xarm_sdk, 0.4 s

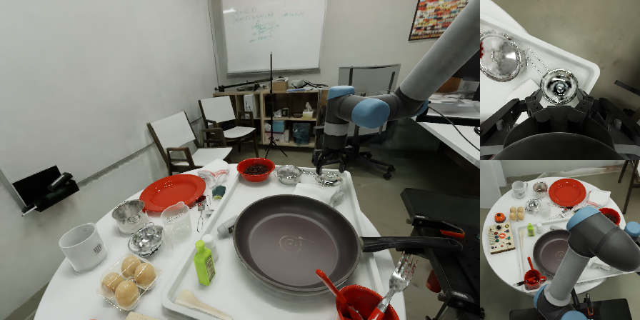R 376 -352 67, 0 0 -100, -91 -41 0, 77. Camera 443 386 473, 33 -83 -44, -94 -33 -8
arm.set_servo_cartesian([376.0, -351.8, 66.9, -179.9, 0.1, -65.5])
arm.set_gripper_position(772)

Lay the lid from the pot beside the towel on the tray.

arm.set_servo_cartesian([375.7, -354.3, 61.7, -179.9, 0.1, -65.5])
arm.set_gripper_position(219)
